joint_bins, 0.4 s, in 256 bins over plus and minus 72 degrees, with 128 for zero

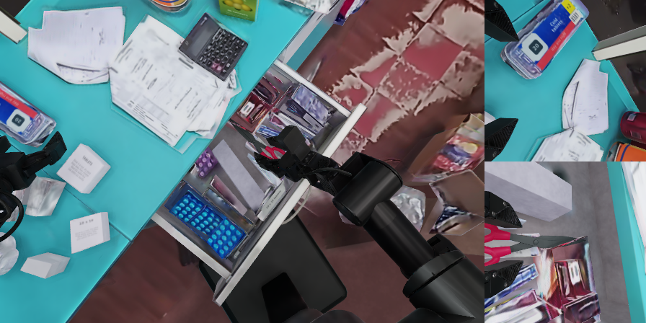R joints 25 -18 -2 -134 -16 61 8, 353 -209 -116, 60 24 -76, 27 -96 -9, 48. L joints -50 43 -29 -97 58 73 4, 623 226 86, 61 -27 -74, -45 -89 -5, 103. Camera 264 -71 753, 11 -8 -99, -54 -84 1

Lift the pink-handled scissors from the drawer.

128 128 128 128 128 128 128 117 107 148 89 120 101 107 59 254
